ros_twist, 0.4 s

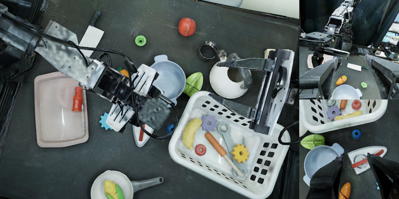R 98 11 145, 8 55 -83, 93 -33 -13, 40. L 37 116 309, -1 -100 2, -96 1 26, 49. Camera 171 14 753, -16 -3 -99, -23 97 1

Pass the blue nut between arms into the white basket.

right_twist: {linear: {x: 0.009, y: 0.002, z: -0.022}, angular: {x: -0.13, y: -0.05, z: 0.18}}
right_gripper: {position: 0.038}
left_twist: {linear: {x: 0.000, y: 0.011, z: -0.001}, angular: {x: 0.00, y: 0.00, z: 0.00}}
left_gripper: {position: 0.050}
